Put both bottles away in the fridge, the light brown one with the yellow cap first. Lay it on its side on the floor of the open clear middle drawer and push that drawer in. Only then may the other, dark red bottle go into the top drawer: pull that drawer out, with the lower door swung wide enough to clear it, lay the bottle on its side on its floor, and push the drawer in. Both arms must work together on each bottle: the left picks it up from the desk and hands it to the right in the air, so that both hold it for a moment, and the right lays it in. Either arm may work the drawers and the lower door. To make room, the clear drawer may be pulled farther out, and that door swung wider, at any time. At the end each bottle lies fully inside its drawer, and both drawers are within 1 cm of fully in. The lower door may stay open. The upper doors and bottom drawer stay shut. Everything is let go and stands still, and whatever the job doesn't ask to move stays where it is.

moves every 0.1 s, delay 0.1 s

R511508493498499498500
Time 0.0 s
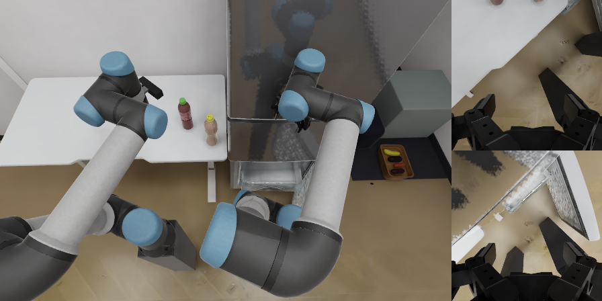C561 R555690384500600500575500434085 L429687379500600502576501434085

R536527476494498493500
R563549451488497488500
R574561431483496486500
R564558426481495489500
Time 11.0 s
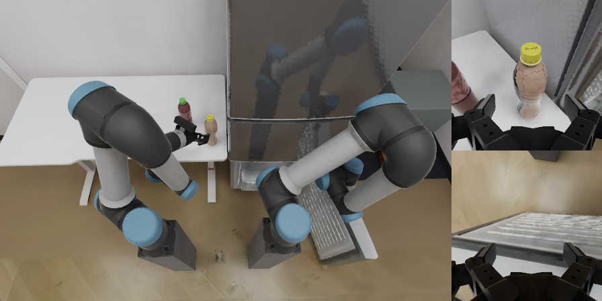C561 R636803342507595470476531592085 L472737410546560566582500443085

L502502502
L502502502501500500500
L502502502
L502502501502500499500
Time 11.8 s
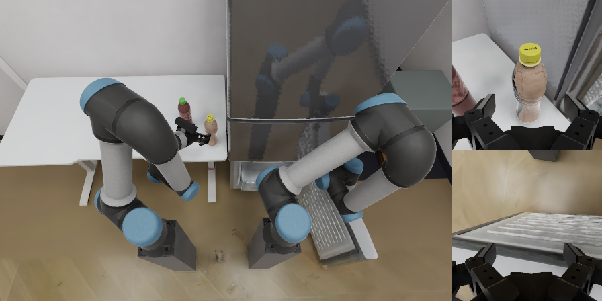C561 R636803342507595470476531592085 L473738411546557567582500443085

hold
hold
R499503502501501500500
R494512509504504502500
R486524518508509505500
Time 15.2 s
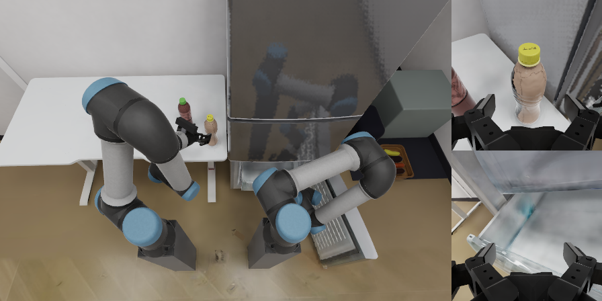C561 R570850400437549560577539550085 L475740413547557567582500443085

L525536543
L513520523
L503506507
hold
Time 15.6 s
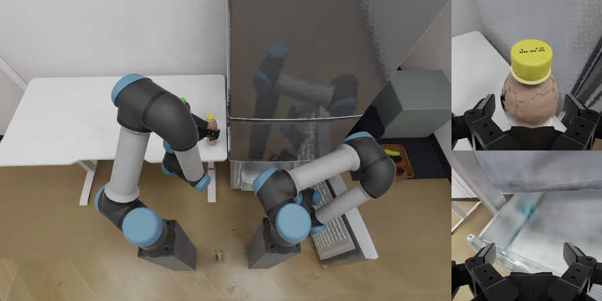C561 R570850400437549560578539550085 L483750424547557567582500443085

hold
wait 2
R500506500 L499499501500500500460
R500512500 L500499500500500500460
R500510500 L500499500500500500460
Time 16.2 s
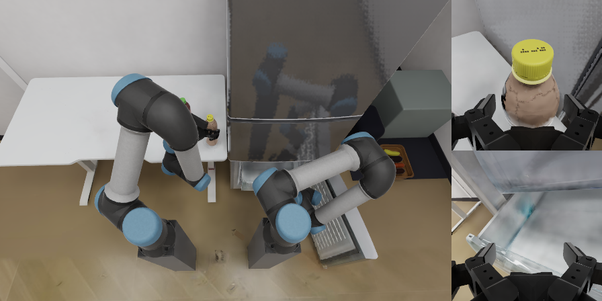C561 R570851400437549560578539550085 L482750425546557567582500443077

R500509500 L500499500500500500460
R500510500 L500499500500500500460
R500510497 L500499500500500500460
R500506494 L500499500500500500460
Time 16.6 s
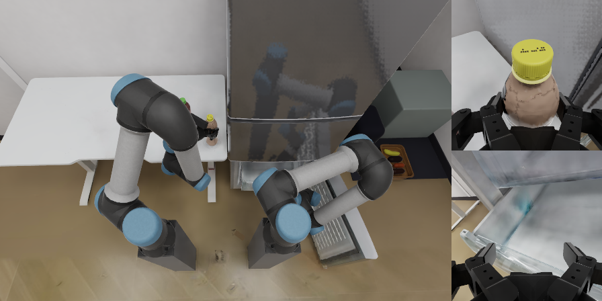C561 R570856400437549560578539550085 L482750425546558567582500443061

R500502490 L500496500
R499501489499499500500 L500493500
R499500487 L500487500
R499499486 L500484500
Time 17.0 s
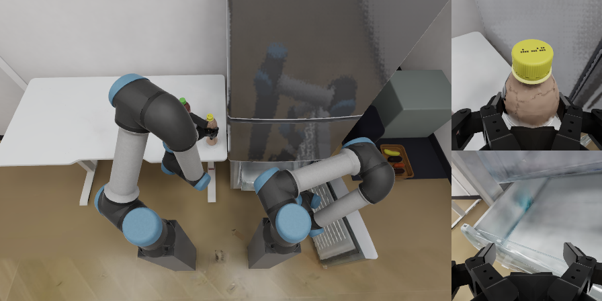C561 R570856397437550560578539550085 L482748425546558567582500443061

R499499490 L500488500
R498499489498500501500 L498492496496497498490
R498500487 L497494491492495496490
R498500482498499501500 L495493487488493494490
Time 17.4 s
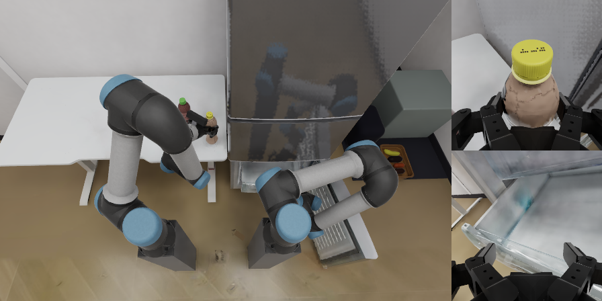C561 R570856393437550559577539550085 L482745424546559566583498445061

R498500482498498501500 L495494485487493494490
R498500488 L497496490491496496490
R499499489 L496496490491495495490
R499499488 L496497489490495495490
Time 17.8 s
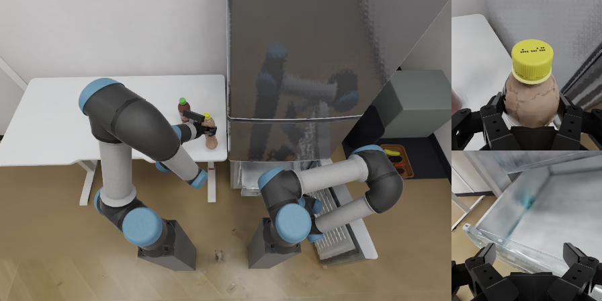C561 R570856388436550558577541550085 L480743420545566561587486452061

R499499489 L496497490491495495490
R498500488499499501500 L496497490491495496490
R498500487 L495498488490494495490
R498500488 L496497490491495496490
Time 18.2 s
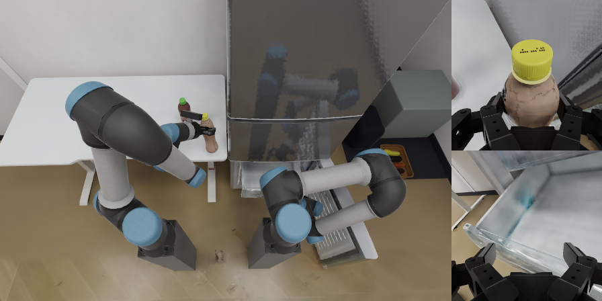C561 R570856384435550557576541550085 L478742415544571555589474462061

R498499488498499501500 L496498490491495495490
R499499487 L495498489490495495490
R499499488 L495498490492495495490
R499500489 L496497490492495496490
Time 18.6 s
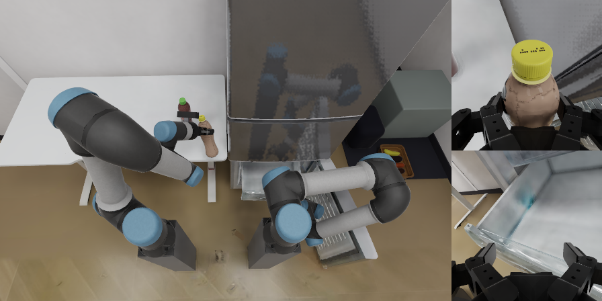C561 R570856380435551556576542550085 L477742412545575549589466470061

R498500487499499501500 L495498488490494495490
R498500489 L496498490491495496490
R498499488498499501500 L495499490491495495490
R498499487 L496498488490495495490
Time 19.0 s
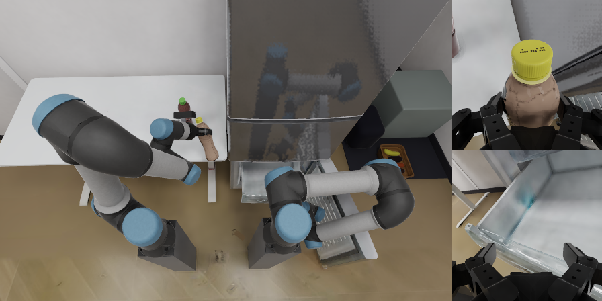C561 R570856377434550556575543550085 L475741408545578544589460479061

R499499488 L496498490491495496490
R499500489499499501500 L496498489491495496490
R498499488 L495499489490494495490
R499499489 L496498490492495495490
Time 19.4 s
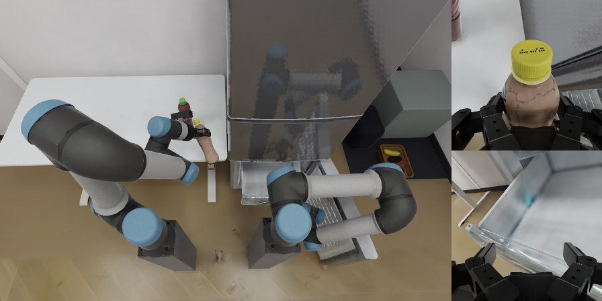C561 R570856373433551555575544550085 L474741404547580537588454490061

R499499489499499501500 L497498490492496496490
R499500487 L496498489491495495490
R499500489 L496498490491495496490
R499497495 L496499490491495495490
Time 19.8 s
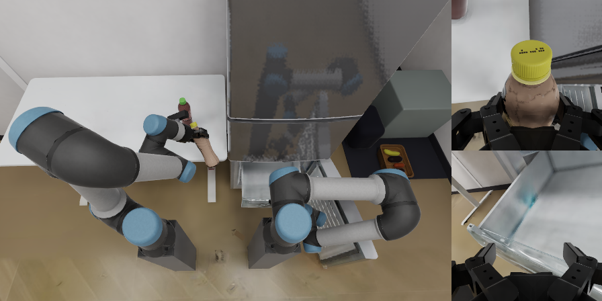C561 R570856369433550554574545550085 L472741400549582530586448501061

R498494501 L496499488490495496490
R499494501 L497499490492496496490
R499492502 L497498491492496496490
R500488504 L496499491491495495490
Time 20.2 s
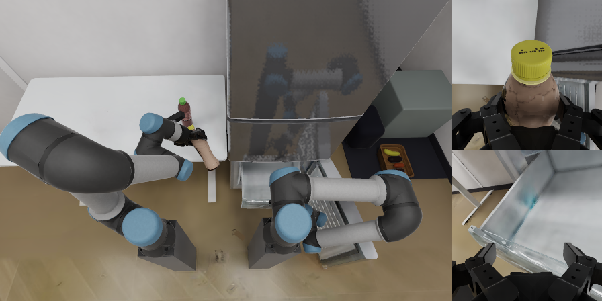C561 R569855369433550554574545550085 L470741396551583524583446511061

R499483505 L495499487489494494490
R500482505 L496499488490494495490
R500488502 L497499493494496497490
R500488502 L497499494494497497490
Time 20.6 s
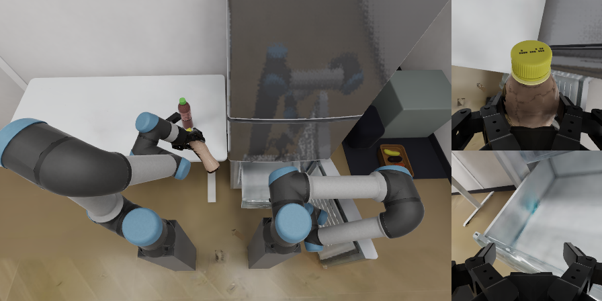C561 R569850370432550554574545550085 L469740392554582517579443524061

R499486501 L497499493494497497490
R498487501 L498499494495497498490
R498488500 L498499495496497498490
R497487500 L498500495496497498490
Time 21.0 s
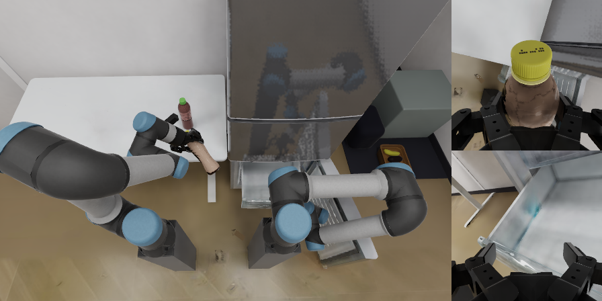C561 R569846371432550554574545550085 L468740390555582514577443530061

R497488500 L498500495496498498490
R496488500 L499500495496498498490
R496487500 L498499495496498498490
R496488500 L499499496497498498490
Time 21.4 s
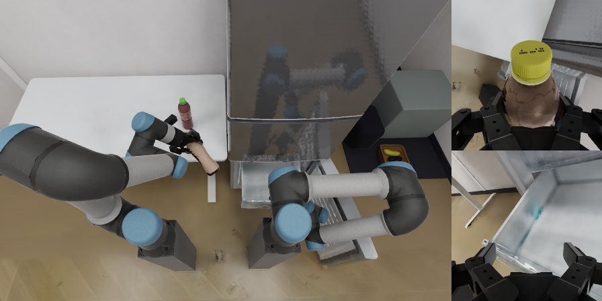C561 R568842371432550554574545550085 L467740389557582511575443535061

R497488500 L499499496497498498490
R496487500 L499500495497498498490
R495483499 L498500494495498498490
R495484499 L498501495496498498490
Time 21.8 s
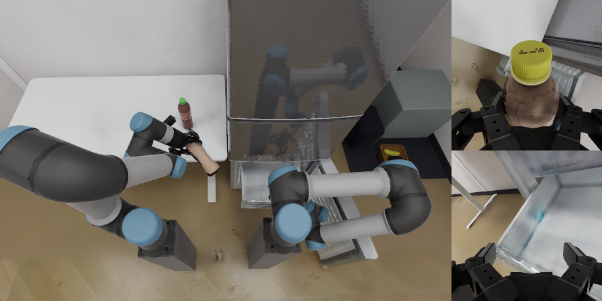C561 R567838371432550554574545550085 L466740387558581510573443539061

R497488500 L499500497497499498490
R497489500 L499500498
R497489500 L499500498498499499490
R496488499 L499500498
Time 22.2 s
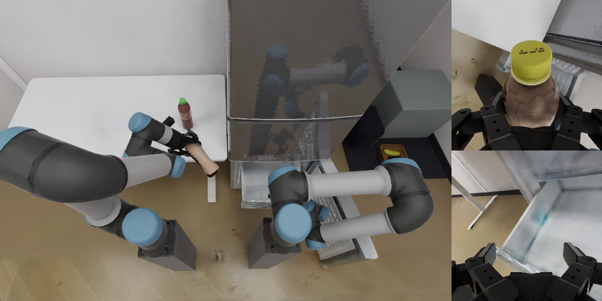C561 R565834371432550554574545550085 L466740386559580508571444542061

R498492499 L500500498
R498493499 L500499498499499499490
R498493500 L499500498
R498491500 L499500498498499499490
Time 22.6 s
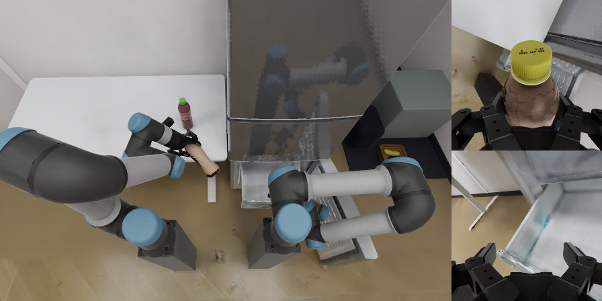C561 R565831371432550554574545550085 L466740385560580507570444544061

R498492500 L499500498
R498492499 L500500498498499499490
R498493499
R498494499 L500500499
